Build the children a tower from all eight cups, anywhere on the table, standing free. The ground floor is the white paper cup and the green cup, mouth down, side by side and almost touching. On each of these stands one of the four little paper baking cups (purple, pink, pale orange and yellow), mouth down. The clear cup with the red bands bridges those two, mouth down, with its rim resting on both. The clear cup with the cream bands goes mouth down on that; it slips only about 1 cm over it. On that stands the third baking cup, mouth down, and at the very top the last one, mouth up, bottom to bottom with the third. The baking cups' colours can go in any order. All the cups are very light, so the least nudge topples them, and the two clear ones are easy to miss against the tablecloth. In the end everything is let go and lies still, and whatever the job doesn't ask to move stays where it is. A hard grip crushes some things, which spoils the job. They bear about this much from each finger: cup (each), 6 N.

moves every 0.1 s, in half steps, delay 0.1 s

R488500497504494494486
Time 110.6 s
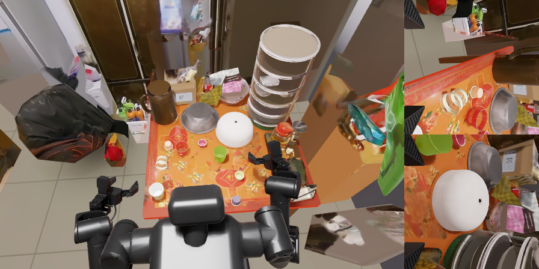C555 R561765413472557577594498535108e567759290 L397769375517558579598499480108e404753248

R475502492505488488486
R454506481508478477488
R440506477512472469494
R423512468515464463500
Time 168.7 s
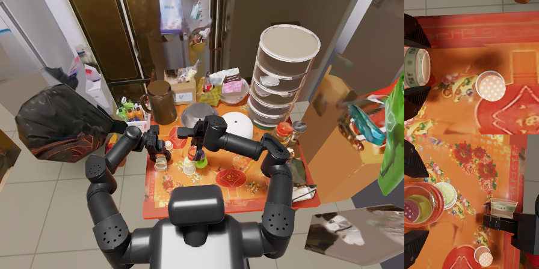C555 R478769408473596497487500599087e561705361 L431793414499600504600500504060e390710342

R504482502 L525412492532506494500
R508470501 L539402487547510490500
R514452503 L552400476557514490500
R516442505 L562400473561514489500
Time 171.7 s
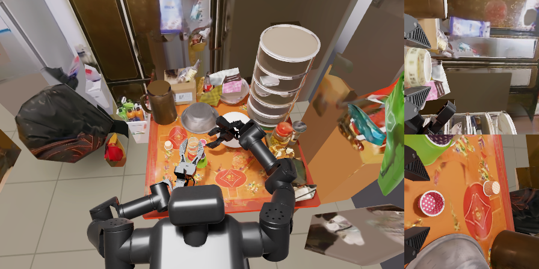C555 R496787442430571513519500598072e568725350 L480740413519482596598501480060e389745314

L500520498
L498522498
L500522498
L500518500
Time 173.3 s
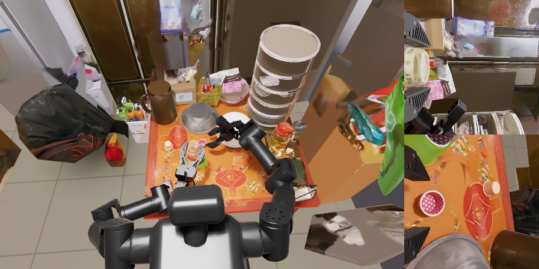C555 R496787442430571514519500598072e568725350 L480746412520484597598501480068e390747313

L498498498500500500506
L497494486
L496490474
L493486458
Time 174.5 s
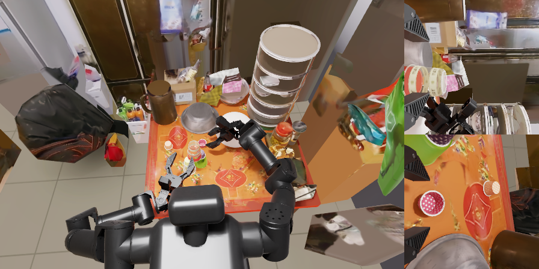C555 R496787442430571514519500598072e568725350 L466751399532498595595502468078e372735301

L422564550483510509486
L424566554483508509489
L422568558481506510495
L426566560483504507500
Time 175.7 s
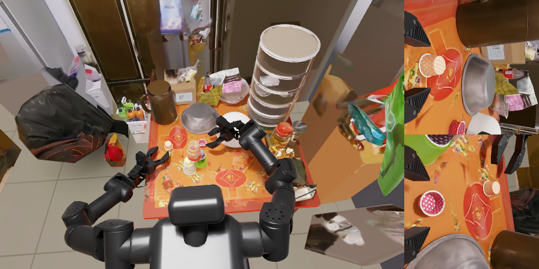C555 R496787442430571514519500598072e568725350 L433791430542534584590500456065e372732307

L499496512
L498494504
L500494504
L500494504
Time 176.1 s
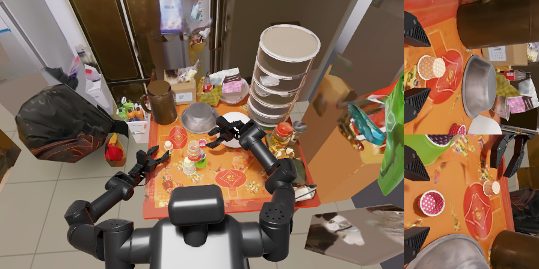C555 R496787442430571514519500598072e568725350 L433792432541534584590500456065e373733309

L500494502
hold
hold
hold
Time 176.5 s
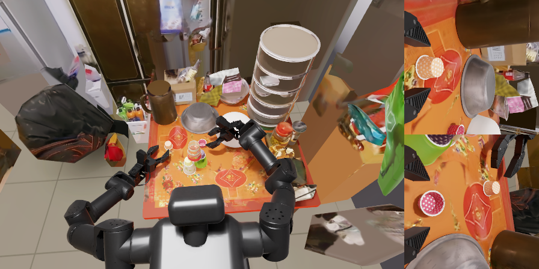C555 R496787442430571514519500598072e568725350 L433791432541534584590500456065e373734309

hold
L507504513
L514508525
L523514538500500500494
L522518544500500500494
L519516541500500500492
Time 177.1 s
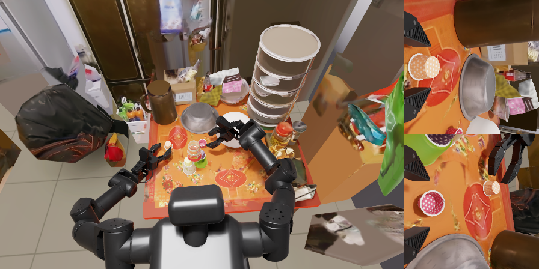C555 R496787442430571514519500598072e568725350 L437793439542534584590499456061e378736313

L510514531500500502495
L506510520500500502494
L505508512
L502508504500500500487
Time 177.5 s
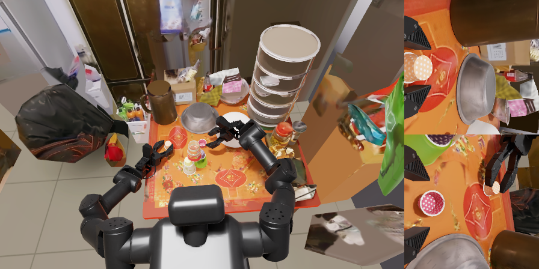C555 R496787442430571514519500598072e568725350 L438795444541534584590500456055e383738318

L502504500500500500489
L502504498500500500492
L502504498
L502504498
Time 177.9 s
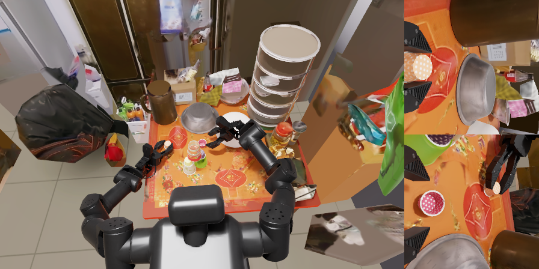C555 R496787442430571514519500598072e568725350 L438795444541534585590500456045e383738318

L502504498
L502504498
L502504498
L502502498
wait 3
L500488498
L500472498
L502446500
L506426504502502500500
L520404498502506500500
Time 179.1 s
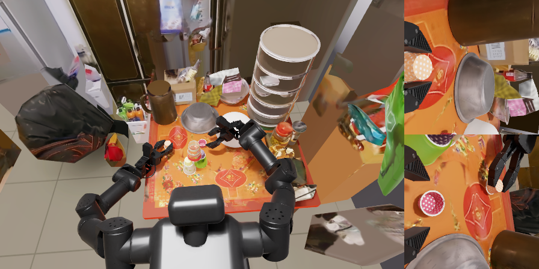C555 R496787442430571514519500598072e568725350 L439790443541535584590500456045e380735317

L529390492502506500500
L541380483502510502500
L548382478502512502500
L550382476502514502500e479472494
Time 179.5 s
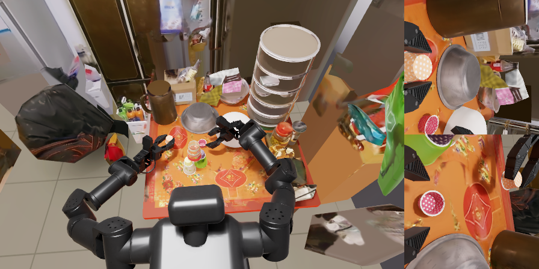C555 R496787442430571514519500598072e568725350 L445772439545537581587500451045e372727316

L554386470502516502500e484478497
L554390466502516500500
L555396464502516500500
L559396459502520502500
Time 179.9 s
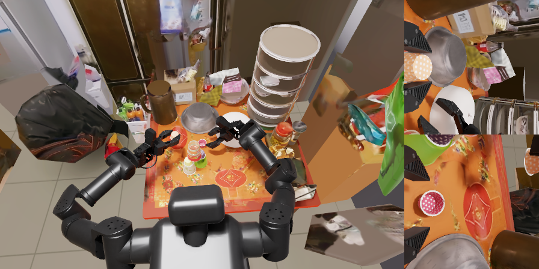C555 R496787442430571514519500598072e568725350 L458750431555539574580500441045e369721316

L563400455504522502500
L564408451506524500500
L568416445504526498500
L566436441504528498500
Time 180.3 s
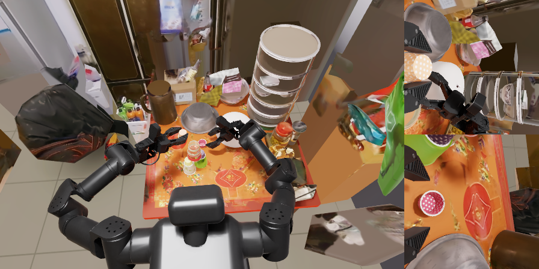C555 R496787442430571514519500598072e568725350 L471735420566539564569501428045e368716318

L566448441508530495500e509506509
L549484454506524496500e508518501
L534510467504516496500
L515526485502506498500
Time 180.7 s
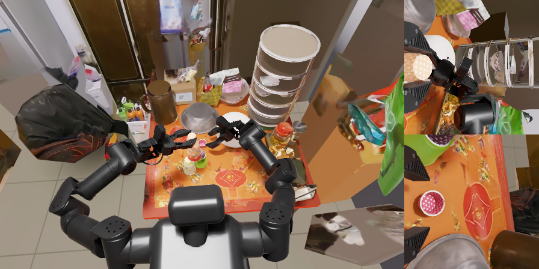C555 R496787442430571514519500598072e568725350 L480730411577535554557502418045e369717319

L506528494
L502516498
L500504500
L500496502
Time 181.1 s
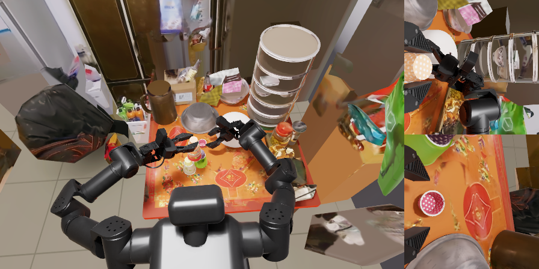C555 R496787442430571514519500598072e568725350 L482735409578535552555502417045e369719318

L500496502
L500496502
L500496502
L500496502
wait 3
R488510501 L500504502498500502500
R478522504 L500512502494498502500
R466534505500500500493 L500516500
R462540505500500498493 L500518500
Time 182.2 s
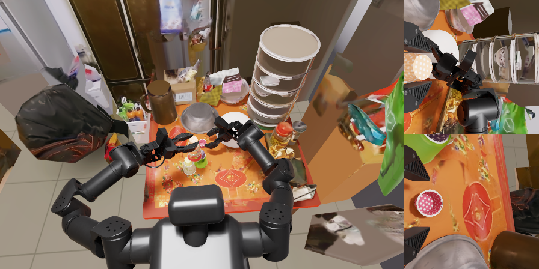C555 R493790442430570514519500598072e565725351 L482735410577536552556501417045e369719318

R466534505500500498492 L500518498
R472526504500500500495 L500516498
R484518503500500500494 L500510498
R490512501 L500508498
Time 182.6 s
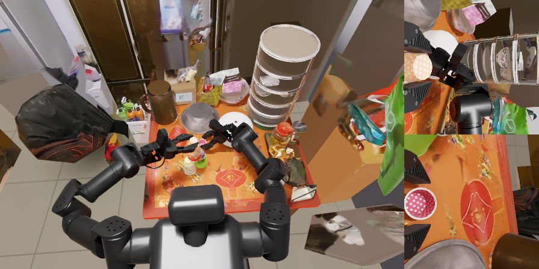C555 R487797443431571514519500598063e557726352 L482737410577536552556501417045e370719318

R496504502500500500487 L502506498
R500502502500500500489 L502506498
R500500500500500500492 L502506498
L500504498
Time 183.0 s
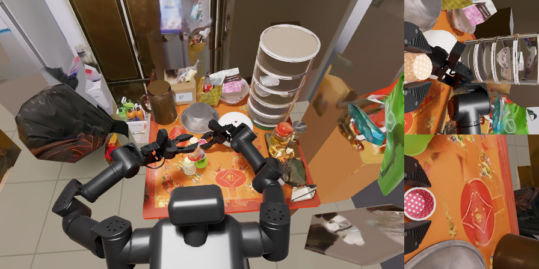C555 R486797444431571514520500598052e556726353 L482738410577537552556501417045e370720318

hold
hold
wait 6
R502484500 L500500500500500500520
R502468500 L500500500500500500520
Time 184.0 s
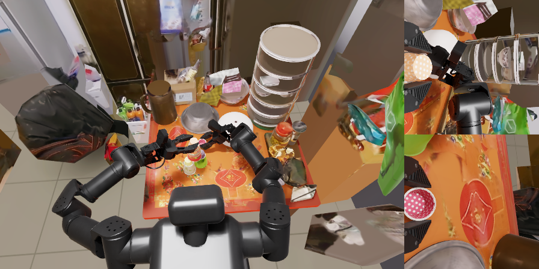C555 R486797443431571514519500598051e556726353 L482738410577537552556501417047e370720318

R500440502 L498500498500500500516
R500422502 L498500498500500500506
R500392502 L487494493
R502376498 L479486486
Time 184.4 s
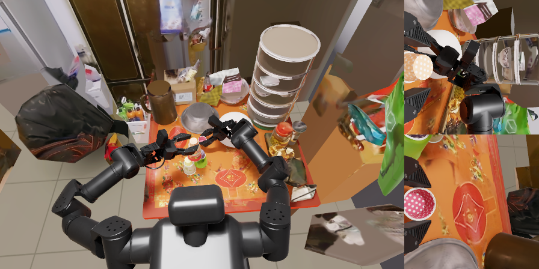C555 R487786442431571513520501598051e562724353 L481738409577537552556501417064e369719317

R504366494 L464480479
R505366488 L460476471
R504368478504498504500 L453476470
R502370470504498504500 L453474468
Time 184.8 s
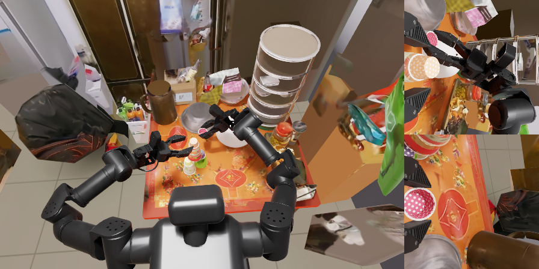C555 R488761439431571513520501598051e570718353 L474735405577537552556500417064e364714311

R499378456502498504500 L449472466502500500540
R492380444502496506500 L445470462502502500540
R485392431504490504500e516484499 L453476470500502500534
R478402423504486502500e508484503 L466482479500500502517
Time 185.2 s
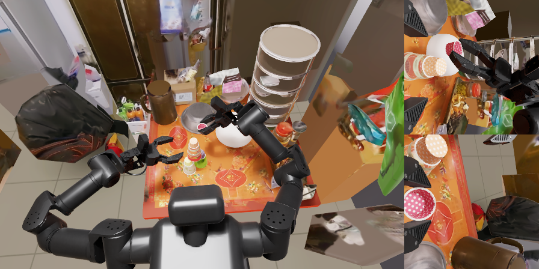C555 R487739429429569511517502598051e576712353 L464730398577537552555500417096e357706301

R464418419504478500500 L485490487502500500506
R457430417504472496500 L496494496
R461466433502472496500
R464494449502476496500
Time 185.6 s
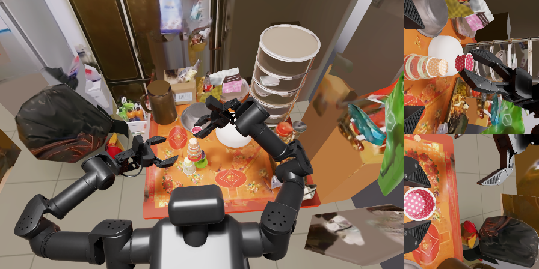C555 R480724413429570501501500600051e577708354 L461728396577536552556501417108e356702297

R480522473500488496500
R489526491
R498518500
R500508500
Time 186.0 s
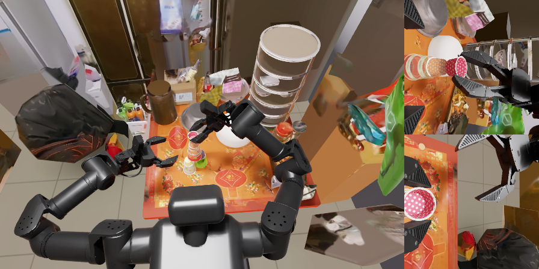C555 R477728408430571495493500600051e576708355 L461728395577536552555501417108e356702297

hold
hold
R500504502502498506500
R500510504503496510500
R502516504500498506500
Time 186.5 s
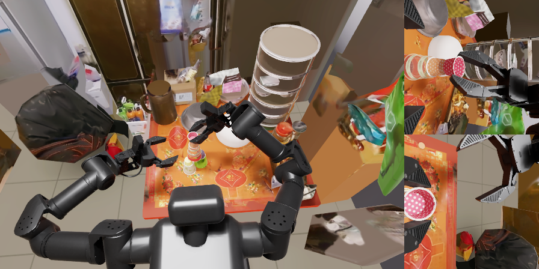C555 R477729408428569495491499600051e577710354 L461728395577536552555501417108e356702297

R502516504
R500510502
R500510502
R500504502
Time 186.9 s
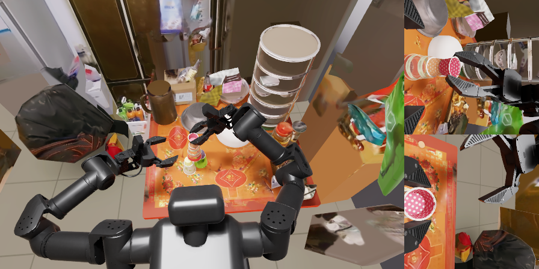C555 R477731408427569494491499600051e578712352 L461728395577536552555501417108e356702297

hold
hold
hold
R502500502500500500520
R502500502500500500520
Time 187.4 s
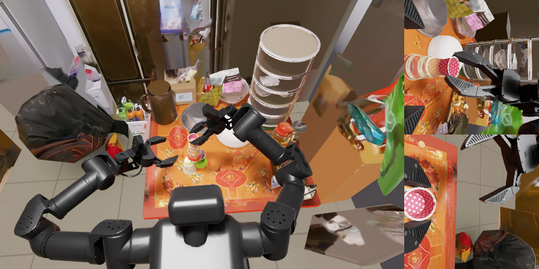C555 R477732408427569494491499600053e578712352 L461728395577536552555501417108e356702297

R502498502500500500516
R502498502500500500507
R512488501
R522478502
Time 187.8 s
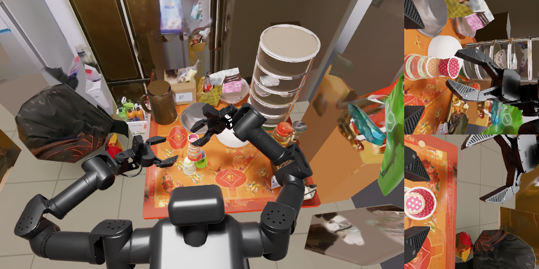C555 R477731408428569494491499600071e578712352 L461728395577536552555501417108e356702297

R532466503
R538458503
R542454505
R544452505
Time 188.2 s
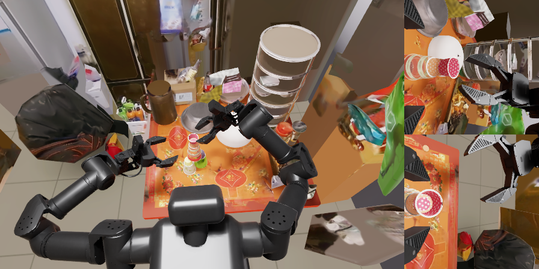C555 R484726408428569494491499600071e582708351 L461728395577536552555501417108e356702297

R549448506500500502537
R555444508500502502537
R545454507502502500530
R533464505502500500514
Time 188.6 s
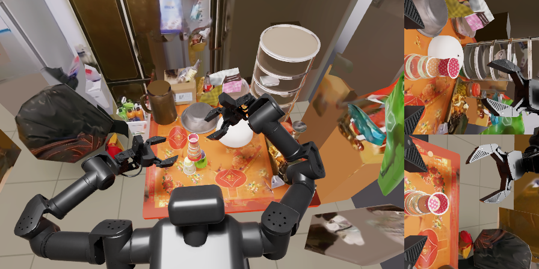C555 R494716409427568494491499600100e586704350 L461728395577536552555501417108e356702297

R516482503
R506494504
hold
hold
